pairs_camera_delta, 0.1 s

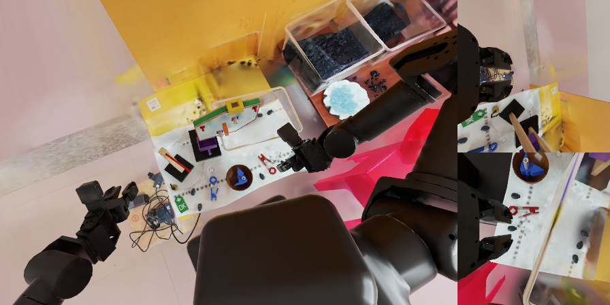R 231 41 890, -11 13 99, 80 -58 16, 31. L -364 121 763, -17 -39 91, 97 -24 7, 27. Camera 900, 1 -27 -96

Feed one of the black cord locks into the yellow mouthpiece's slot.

R: position x=-1 y=+2 z=+8 rotation rx=-0.2 ry=+0.0 rz=+0.0 grip=-1 | L: position x=+0 y=+0 z=+0 grip=+1
